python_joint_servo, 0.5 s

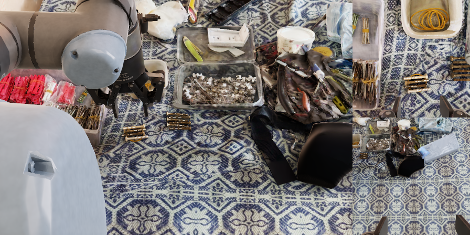R joints -71 -54 -111 -78 82 16, 375 -305 470, 47 1 -88, 1 -100 -1, 88. L joints -90 -130 -79 -60 88 -3, 716 102 77, 0 -4 -100, 5 -100 4, 54. Camera 158 -8 769, 62 3 -79, 3 -100 -1
right.servo_j([-1.245, -0.941, -1.935, -1.365, 1.433, 0.282])
right.gripper.move(0.088)
left.servo_j([-1.574, -2.277, -1.383, -1.053, 1.531, -0.060])
left.gripper.move(0.054)

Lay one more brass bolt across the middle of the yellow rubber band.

left.servo_j([-1.574, -2.241, -1.359, -1.109, 1.531, -0.061])
